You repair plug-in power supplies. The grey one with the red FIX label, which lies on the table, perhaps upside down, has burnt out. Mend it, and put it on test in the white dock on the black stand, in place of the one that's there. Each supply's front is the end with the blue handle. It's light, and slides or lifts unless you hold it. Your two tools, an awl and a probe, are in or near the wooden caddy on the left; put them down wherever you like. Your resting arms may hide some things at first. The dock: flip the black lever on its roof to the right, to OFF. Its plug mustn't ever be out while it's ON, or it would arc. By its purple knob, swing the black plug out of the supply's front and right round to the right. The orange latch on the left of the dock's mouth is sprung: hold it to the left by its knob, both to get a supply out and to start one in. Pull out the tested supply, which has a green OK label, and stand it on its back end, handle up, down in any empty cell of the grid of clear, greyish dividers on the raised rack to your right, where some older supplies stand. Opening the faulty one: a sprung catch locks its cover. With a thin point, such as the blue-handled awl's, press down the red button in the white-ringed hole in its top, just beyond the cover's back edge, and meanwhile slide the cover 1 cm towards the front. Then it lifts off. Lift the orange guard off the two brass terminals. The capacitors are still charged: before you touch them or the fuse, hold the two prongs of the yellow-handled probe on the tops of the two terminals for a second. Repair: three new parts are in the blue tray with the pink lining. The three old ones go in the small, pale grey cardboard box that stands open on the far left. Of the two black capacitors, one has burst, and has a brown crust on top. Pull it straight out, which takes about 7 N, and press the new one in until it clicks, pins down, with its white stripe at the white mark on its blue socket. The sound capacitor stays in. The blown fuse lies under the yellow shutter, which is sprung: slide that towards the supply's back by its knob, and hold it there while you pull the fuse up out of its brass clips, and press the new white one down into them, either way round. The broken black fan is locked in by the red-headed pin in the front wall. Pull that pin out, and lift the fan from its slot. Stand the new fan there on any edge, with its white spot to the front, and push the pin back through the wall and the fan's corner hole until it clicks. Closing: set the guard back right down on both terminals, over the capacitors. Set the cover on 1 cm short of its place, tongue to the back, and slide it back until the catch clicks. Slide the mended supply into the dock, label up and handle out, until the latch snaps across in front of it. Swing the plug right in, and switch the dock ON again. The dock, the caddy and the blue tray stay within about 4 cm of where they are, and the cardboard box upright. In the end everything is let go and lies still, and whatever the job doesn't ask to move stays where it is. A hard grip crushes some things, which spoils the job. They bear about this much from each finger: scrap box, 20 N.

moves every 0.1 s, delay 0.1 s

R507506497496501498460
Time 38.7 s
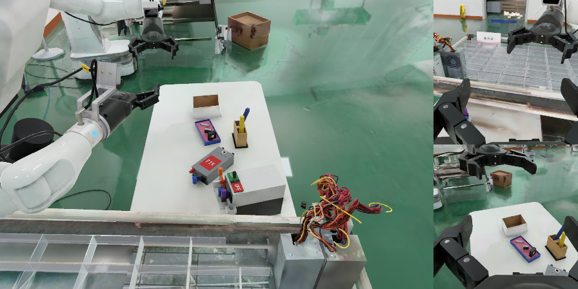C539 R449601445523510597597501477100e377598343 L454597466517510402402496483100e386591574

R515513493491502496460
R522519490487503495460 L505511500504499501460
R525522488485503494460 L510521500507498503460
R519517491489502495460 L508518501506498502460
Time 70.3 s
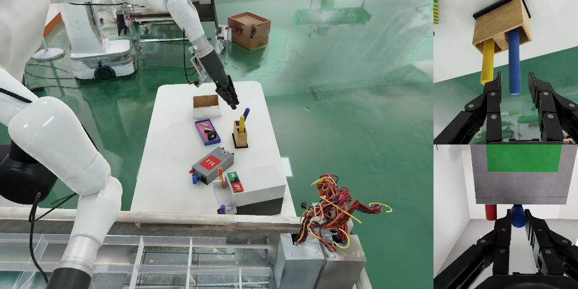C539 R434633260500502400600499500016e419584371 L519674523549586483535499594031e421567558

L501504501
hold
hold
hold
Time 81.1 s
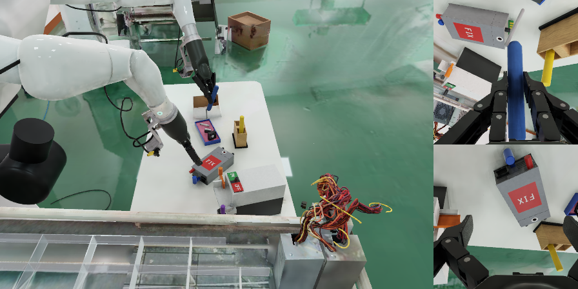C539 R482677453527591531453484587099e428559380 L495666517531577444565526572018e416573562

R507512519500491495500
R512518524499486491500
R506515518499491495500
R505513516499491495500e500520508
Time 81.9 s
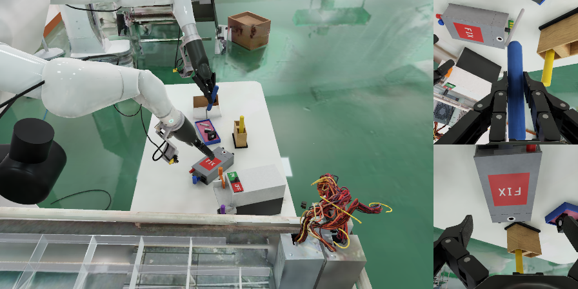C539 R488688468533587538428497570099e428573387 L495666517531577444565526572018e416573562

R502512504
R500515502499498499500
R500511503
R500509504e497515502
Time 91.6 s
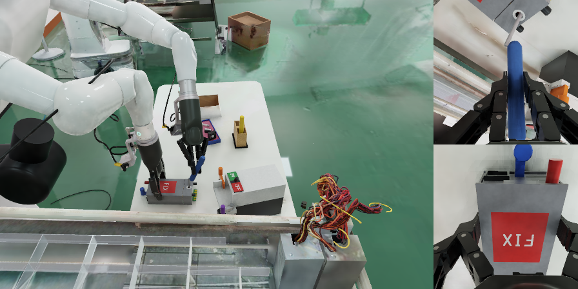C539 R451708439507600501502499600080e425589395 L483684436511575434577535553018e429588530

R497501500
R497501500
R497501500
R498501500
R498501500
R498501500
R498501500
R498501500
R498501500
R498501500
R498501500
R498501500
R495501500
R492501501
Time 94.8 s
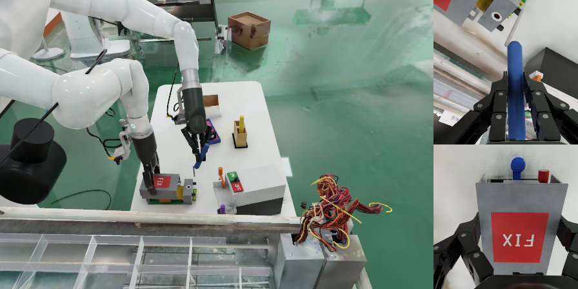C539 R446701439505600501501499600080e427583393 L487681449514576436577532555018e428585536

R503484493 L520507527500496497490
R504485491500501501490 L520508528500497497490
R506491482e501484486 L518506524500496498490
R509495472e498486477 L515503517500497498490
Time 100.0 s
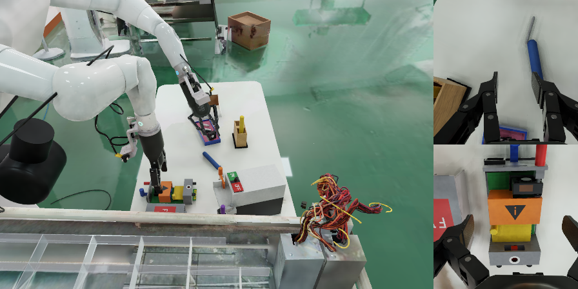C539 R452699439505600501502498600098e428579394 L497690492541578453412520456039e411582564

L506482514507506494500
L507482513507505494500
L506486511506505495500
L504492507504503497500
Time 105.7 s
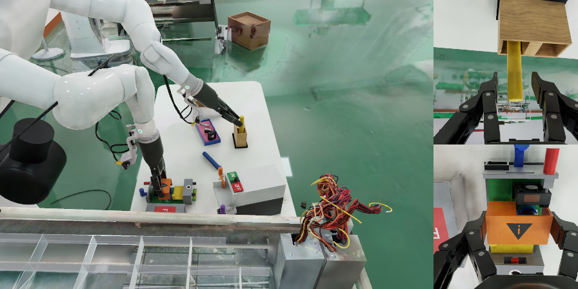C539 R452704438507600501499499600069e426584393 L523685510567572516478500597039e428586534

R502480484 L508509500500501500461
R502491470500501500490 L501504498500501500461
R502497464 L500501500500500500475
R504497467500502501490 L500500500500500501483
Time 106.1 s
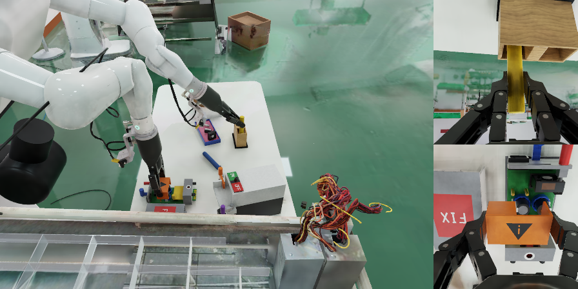C539 R453697431507600501499499600069e426580386 L526688511567572515478499598018e428588532

R504498466 L500500500500500501483
R504499466 L500500500500499500483
R503502470500502500490
R503503474
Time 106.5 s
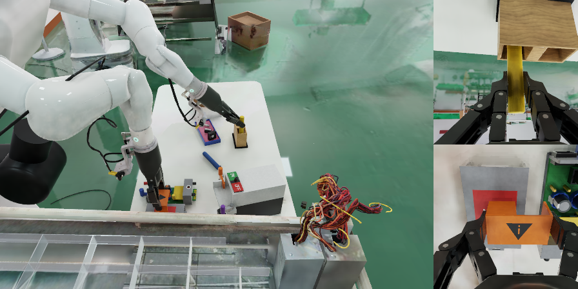C539 R454697418506600501500499600069e424578377 L525688511567573516478499598018e428588532

R502506486501502498490 L500487500
R500509496 L500474500
R499507501500499499528e499500499 L502464500
R499503499500499500528 L501464502
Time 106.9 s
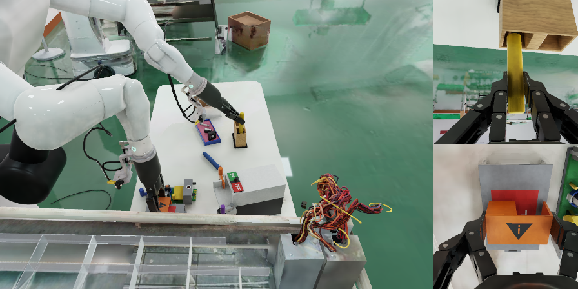C539 R455699412508600501503499600072e421579371 L525681510567573516478499598018e429583534

R500500501500500500521 L501465502
R501499501500501500507 L502467502
R502489502500500501500 L490476492501500504490e506484495
R503479503499499503500 L478483484503499508490e510484482
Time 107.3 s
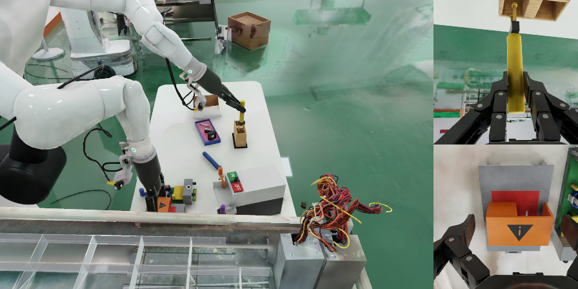C539 R455700412508600501503499600096e421579371 L525670510567573516478499598018e431576536

R505481505 L481490482502499506490
R513492516 L486495485501504506490
R520500523501500499500 L484499489502508508490
R524500531 L485498488501509508490
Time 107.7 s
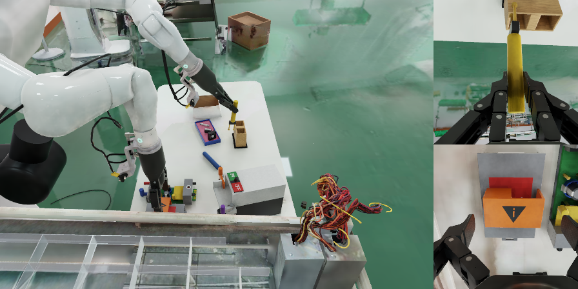C539 R459694414505600500502500600096e424575377 L517666504558580516483493598018e434570531

R524501529501500498500 L483499485500511509490
R524501531 L481499485499513509490
R515501521 L488498491499508505490
R504500511502522500500 L487499491498509505490
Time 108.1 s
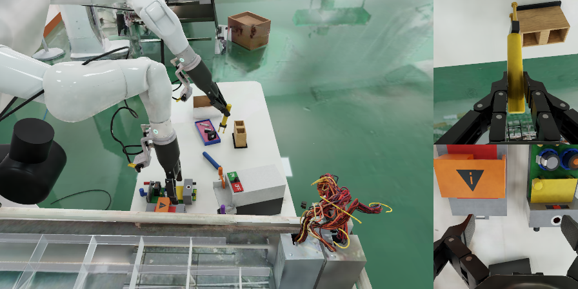C539 R468694425508600501502499600096e428575388 L509666498550586507501491600018e434565534

R500500502503545500500 L481500484498515508490
R500500501504549500500 L479499484497516507490
R500500501504548500500 L480499483496516506490
R499500500504549500500 L478500484496517506490
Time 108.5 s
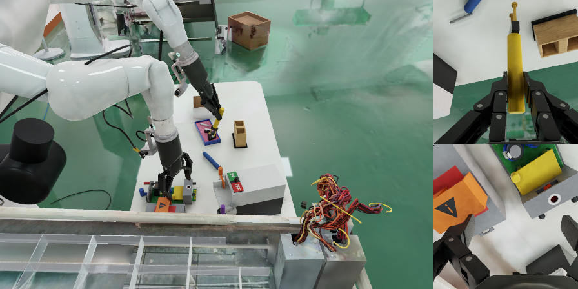C539 R469694427508600501561494579096e428576390 L501666491541591494524495597018e432563540

R499500500504549500500 L479499483495517505490
R500501500504549500500 L479499483495516503490
R500500500504549500500 L478501483495516503490
R501503504506526501500 L476501482495518502490
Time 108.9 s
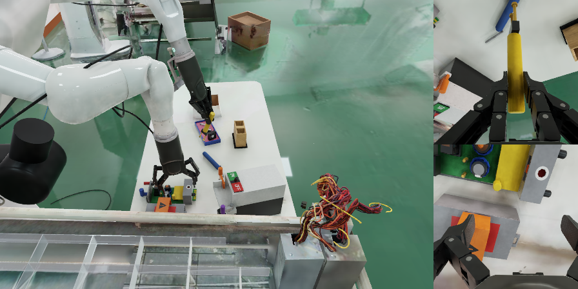C539 R469694427509600500599491513096e427578389 L492666484532592479550502587018e429563546

R502507506509504502500 L477500483494517501490
R504510508512500503500 L476501482494517501490
R505511510514500503500 L476501482494516500490
R504509511513501502500 L477500481493516499490
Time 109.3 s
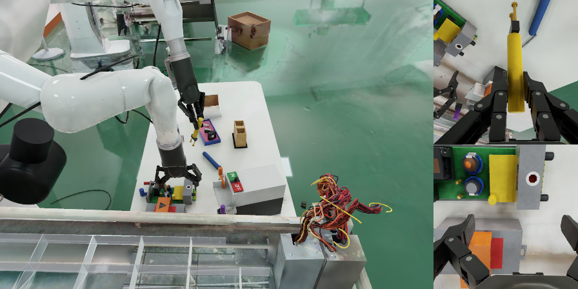C539 R470697430506599513600494502096e426581385 L483667476523590464572509569018e425566552

R503508509511502502500 L476501482493517499490
R502504506506501501500 L475501481493517498490
R501501502 L475500481493516498490
R501499503 L474500480493516497490
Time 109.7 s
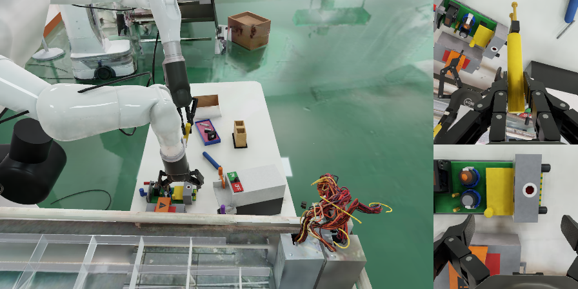C539 R471700432504597525600496501096e424584383 L472667467515586450588512546018e422571556

R501499502 L475500480493516496490
R501499502 L474501481493515496490
R501499502 L477501482493513496490
L484501487495509497490
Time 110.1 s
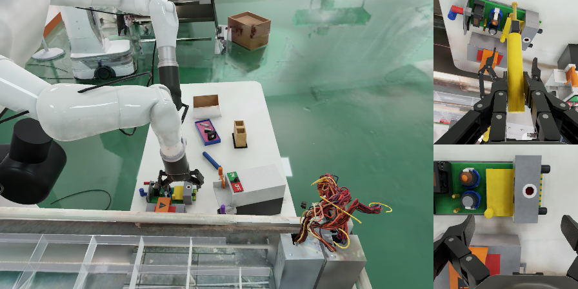C539 R471700432504597525600496500096e424584383 L462667459507579440597508522018e418577558

L487500490496507498490
L489499490496507497490
L490500492497505498490
L491500494498504499490
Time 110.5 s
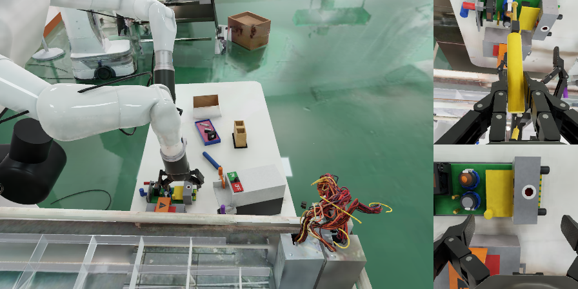C539 R471700432504597525600496500096e424584383 L457667455503576435599505511018e417580558

L493499495498504499490
L494500495498504499490
L493500495498504499490
L493500495498503499490
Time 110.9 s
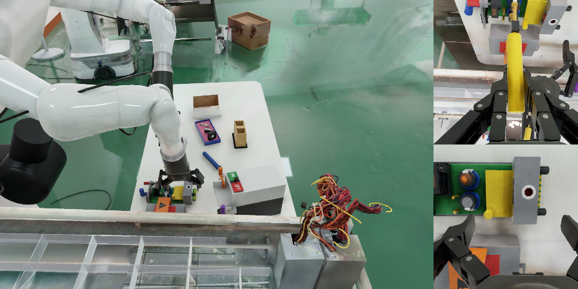C539 R471700432504597525600496500096e424584383 L455667453501574433600503505018e416582558

Re501495498 L493500495498503499490
Re501495498 L496500497
R499501498
R499501498
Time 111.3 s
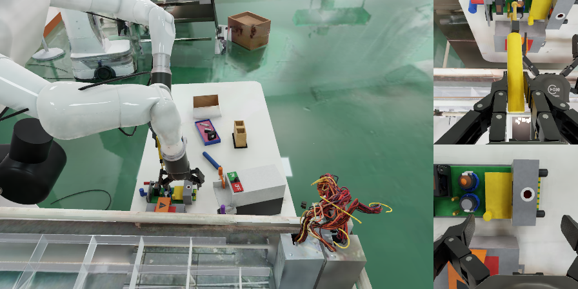C539 R471700433504597525600496501096e424583383 L452667451500572431600501501018e415584558

hold
hold
hold
hold
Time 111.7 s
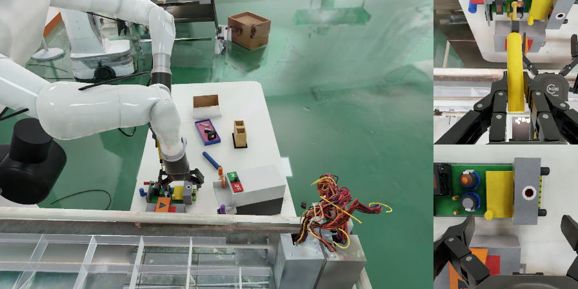C539 R471700433504597525600496500096e424583383 L452667451499572431600502501018e415584558

hold
R500508499 L499501496500501500490
R500515499 L499503493
R497518500 L499505491500502499490
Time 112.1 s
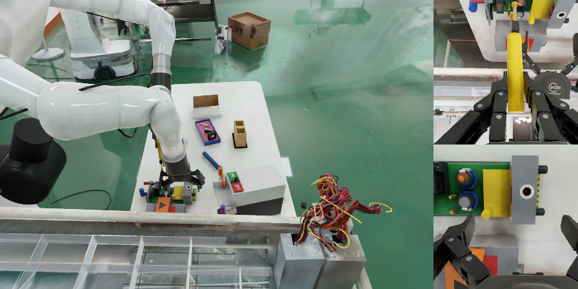C539 R471702432504597525600496500096e424584383 L452667450499572431600502500018e416584557

R498517501 L499506492501502499490
R501510501500501500460 L499505492501502500490
R503503502500501500460 L500505492501502499490
R505500502501500500460 L500505492500502499490
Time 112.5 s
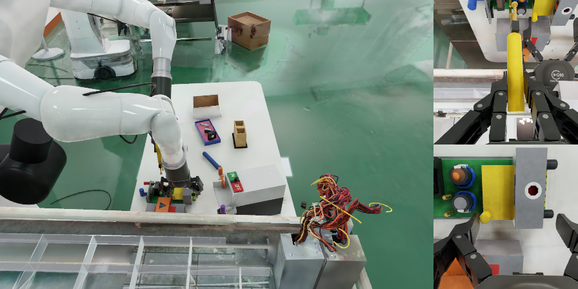C539 R471707432504597525600496500077e424587386 L452669446498572431600501498018e418585554

R505500503501500501474 L499505492500502499490
R503500503500500501486 L499506492500502500490
R503500503500500500489 L499507491
R502500502500500500489 L498509491501501500490
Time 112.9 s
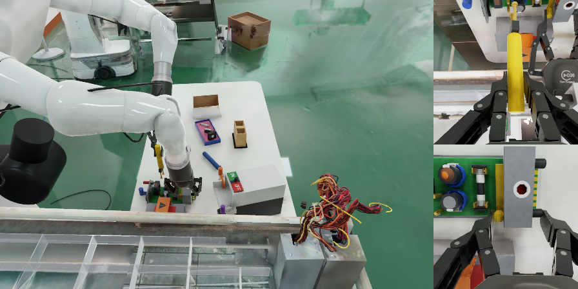C539 R473707432504597525600496500054e425586389 L452671443496572431600500495018e419587551

R501500502500500500489 L499510491
R500500502500504500490 L500510492
R500500501500508500490 L500510494
R500501499500507500490 L500509496
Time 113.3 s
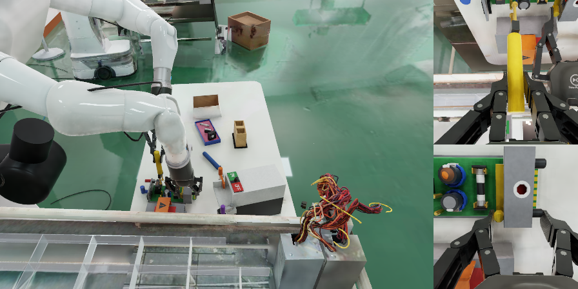C539 R474707433505597525600496495054e425586389 L451675439496573431600500494018e420589548

R500501498500503500490 L500505498
R500500500500503500490 L500504498
R499500501500506500490 L501506497
R499500501500506500490 L500507496
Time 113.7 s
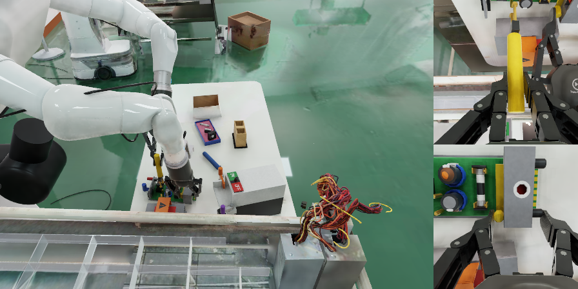C539 R474707432507597524599496487054e424587386 L451677438496573431600500494018e420590547

R500501500500505500490 L500507496
R500500500500503499490 L500505498
L500503500
hold
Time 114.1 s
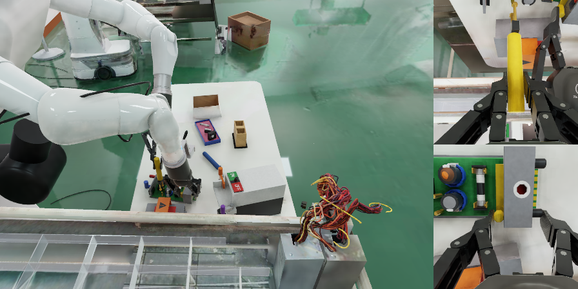C539 R474707432509597524598496481054e423587383 L451678436496573431600500494018e421591545

hold
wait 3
L499504501
L499507501
L499508502
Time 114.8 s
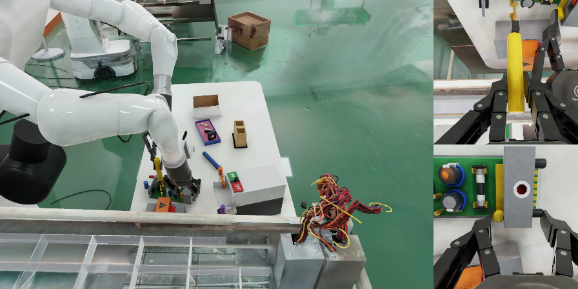C539 R474707432509597524598496481054e423587383 L451680437496573432600500494018e420592545

L500507501
L500507500
L500506499
L500504499
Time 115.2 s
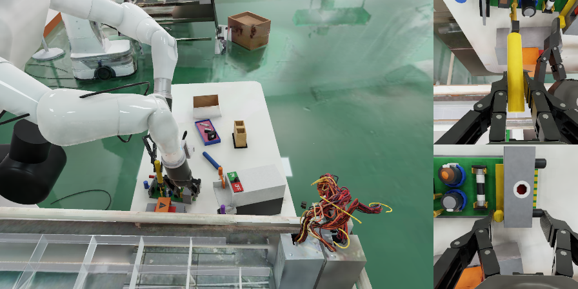C539 R474707432509597524598496481054e423587383 L451683437496573432600500494018e420593545

L500504501
L499503502
L499503503
L499503503
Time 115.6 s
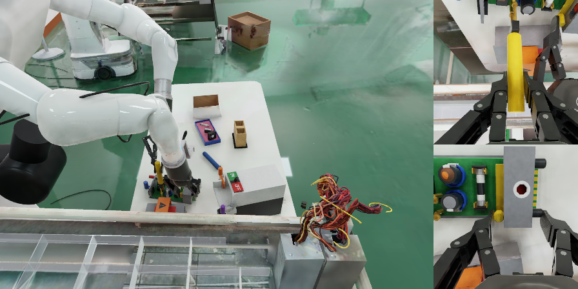C539 R474707432509597524598496481054e423587383 L451683436496572431600499494018e420594544

L499503503
L499503503
L499503503
L499503503
L499503503
L499503503
L499503502
L499503503
L499503503
L499503503
L499503503
L499503503
L499503503
L499503503
L499503503
L499503503
L499503503
L499503503
L499503503
L499503503
L499503503
L498500504501501500490
L498496506
L498498505
L501500501
L501502499
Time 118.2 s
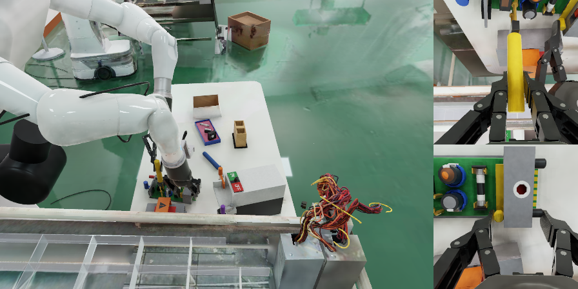C539 R474707432509597524598496481054e423587383 L451683438495573432600500493018e419593545

L501503498
L501499497
L501497497
L501497498
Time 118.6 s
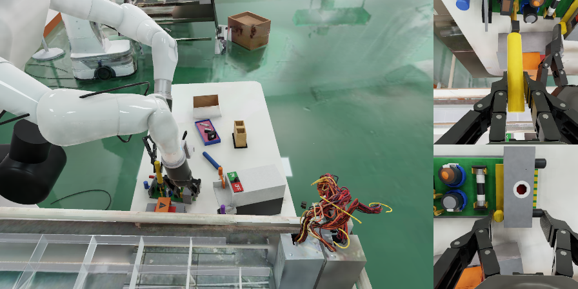C539 R474707432509597524598496481054e423587383 L450685438495573432600500493018e419594545

L501497498
L501497498
L501497498
L501498498
L501498499
L501498499
L501498499
L501499499
L501499499
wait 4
L501495499
L501491499
L503493496
L502501497
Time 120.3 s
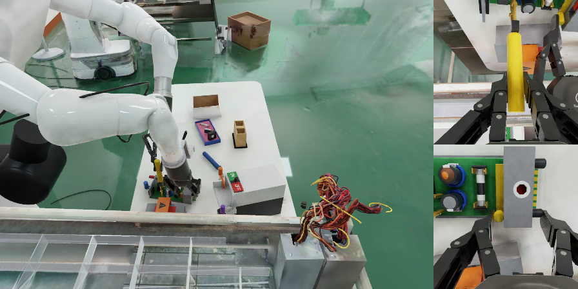C539 R474707432509597524598496481054e423587383 L452681437496573431600499493018e420593545

L500504497
L498507502
L495509507
L494510509
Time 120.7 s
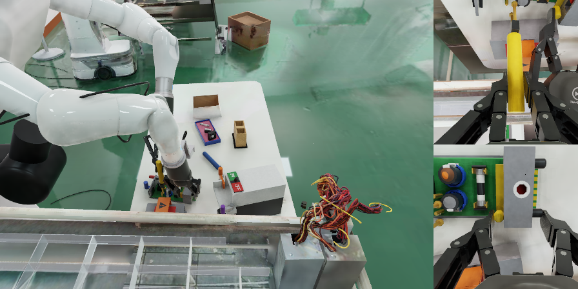C539 R474707432509597524598496481054e423587383 L453681435496572431600499493018e421593543

L495509509
L496507507
L497506505
L497505504
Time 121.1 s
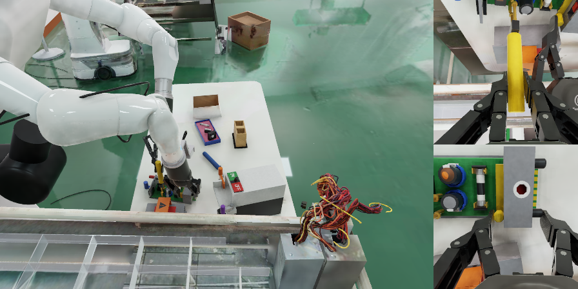C539 R474707432509597524598496481054e423587383 L452682436496572431600499493018e420594544

L497504504
L497504504
L497504504
L497504504
L498503503
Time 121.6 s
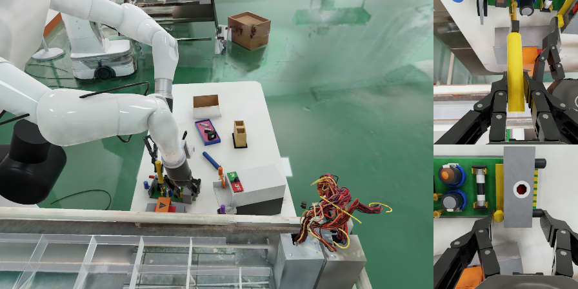C539 R474707432509597524598496481054e423587383 L452683437496573431600499493018e420594544

L498503502
L498502502
L498502502
L498502502
L499502501
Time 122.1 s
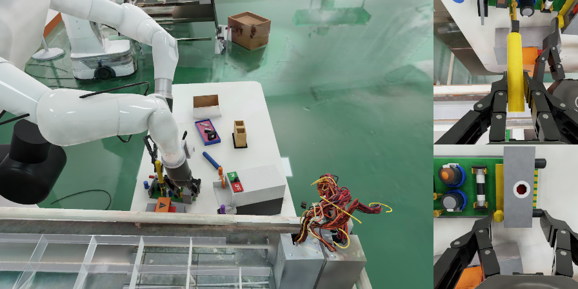C539 R474707432509597524598496481054e423587383 L451683437496573431600499493018e420594544

L499502501
L499502501
L499502501
L499502501
L499502501
L499502501
L499502501
L499502501
L499502501
L499502501
L499502501
L499502501
L499502502
L498503502
L498503502
L499503502
L499503502
L499503502
L498503502
L498503502
L499503502
L499503502
L499503502
L498503502
L498503502
L499503502
L499503502
L499503502
L498503502
L498503502
L499503502
L499503502
L499503502
L499503502
L498503502
L499488501
L500474500
L508472510499496501490
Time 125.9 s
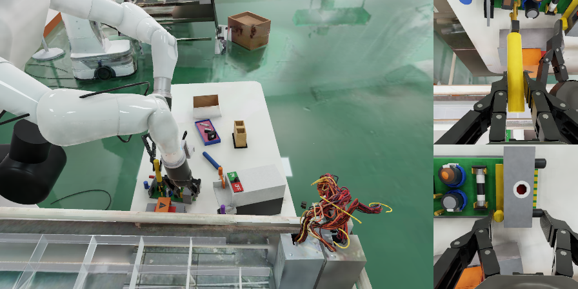C539 R474707432509597524598496481054e423587383 L450681438495574432600501493018e420592546

L512479523499491504490
L509488521500493504490
R499500499500497500490 L510491519499493504490
R498500498500494500490 L511494525498490506490
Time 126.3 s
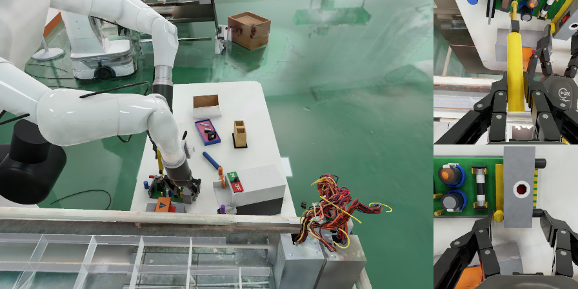C539 R474707432509597524598496482054e423587383 L452676447497574433600506502018e418588552

R498501497500493501490 L512498533499489507490
R499500498500496501490 L508497517499494504490
R499500498500497500490 L508496516499493503490
R498500498500494500490 L509496523499491505490
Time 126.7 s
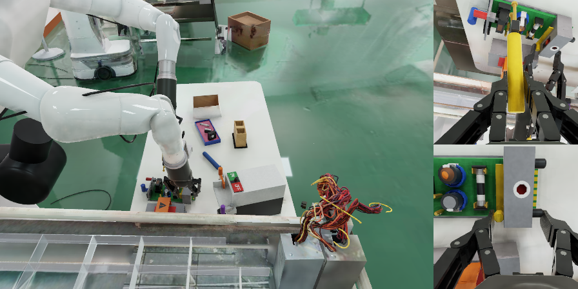C539 R473707432506597525599496491054e424587385 L455676458498574432598515514018e415587557

R497500497500494501490 L512498533499489506490
R498500498500497501490 L510495517498493503490
L508496518499493504490
L510496524498491506490
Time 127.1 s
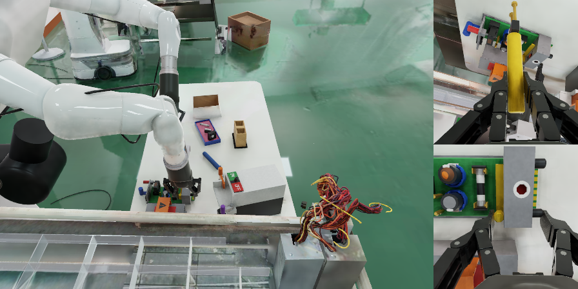C539 R473707431504597526600496497054e424586387 L456677469501574432594522525018e411586561

L513498533499489506490
L512497530499490506490
L512497529498490506490
L510495514498476519490
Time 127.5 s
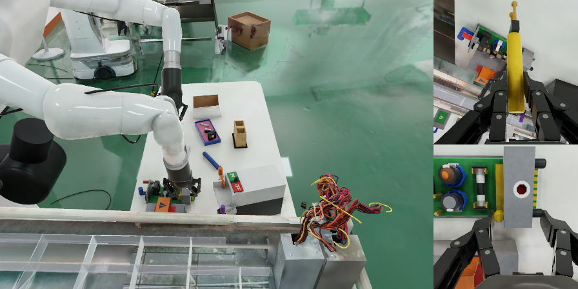C539 R473707431504597526600496497054e424586387 L459679483502574433587532537018e409585563

L507494501498463532490
L505494495497462534490
L506495496498461534490
L506495496498461535490
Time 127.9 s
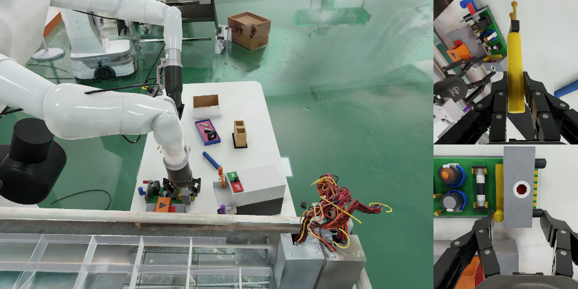C539 R473707431504597526600496497054e424586387 L459679486503574433533563570018e410584564

L507494496498461534490
L506495496498461534490
L505494496498461534490
L506494497498461534490
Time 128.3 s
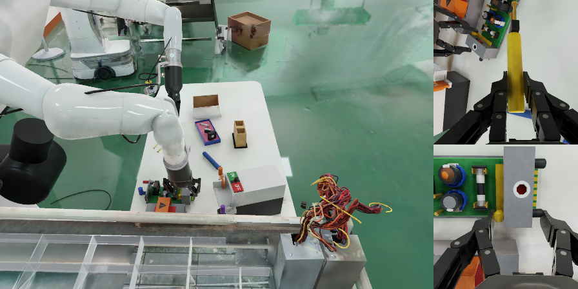C539 R473707431504597526600497497054e424586387 L459679486503574433452560565018e410583564

L506494496498461534490
L506495496498461535490
L506495496498461534490
L506495496498461534490
